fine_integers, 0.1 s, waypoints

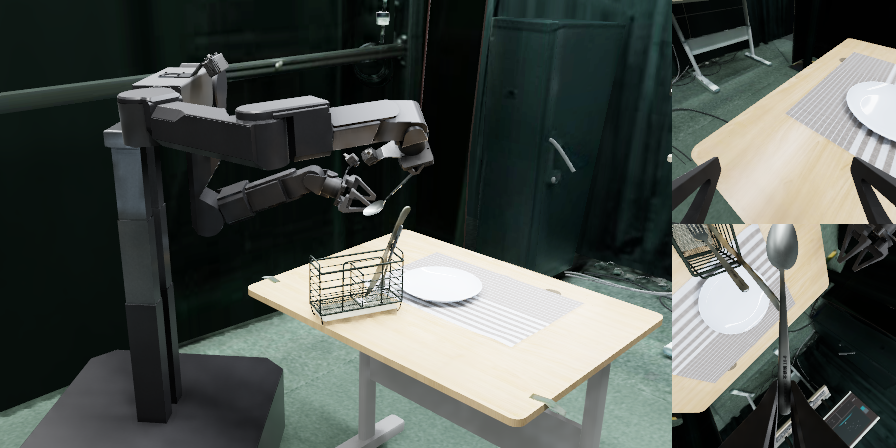R 566 -149 342, 9 65 -76, -29 74 60, 9. L 450 221 139, 93 -3 -36, -2 -100 2, 99. Camera 560 -1767 802, -10 93 -34, 99 10 0
56612,-14863,34205,-3696,27607,9969,925,44967,22125,13945,25703,-83,17553,9941

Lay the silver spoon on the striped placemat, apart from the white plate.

57635,-16492,33785,-772,27313,11877,0,44966,22125,13944,25704,-84,17552,9941
